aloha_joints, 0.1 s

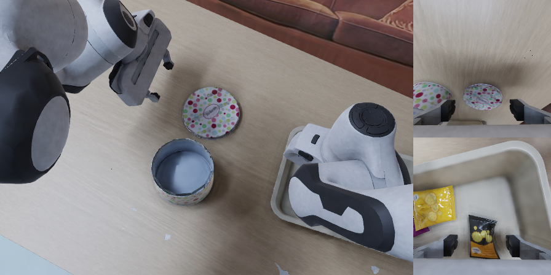R joints -19 34 26 -123 -32 151 -97, 547 -125 41, 0 0 -100, 10 99 0, 67. L joints 7 31 7 -113 -47 130 -5, 586 293 95, 7 -51 -86, 99 15 0, 78. Camera 173 -25 873, 38 19 -90, 44 -90 0
[0.116, 0.535, 0.123, -1.978, -0.827, 2.262, -0.085, 1.00, -0.324, 0.601, 0.460, -2.151, -0.560, 2.638, -1.686, 0.86]

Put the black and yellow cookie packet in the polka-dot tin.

[0.116, 0.535, 0.123, -1.978, -0.827, 2.262, -0.085, 0.99, -0.293, 0.664, 0.429, -2.107, -0.577, 2.660, -1.670, 0.88]
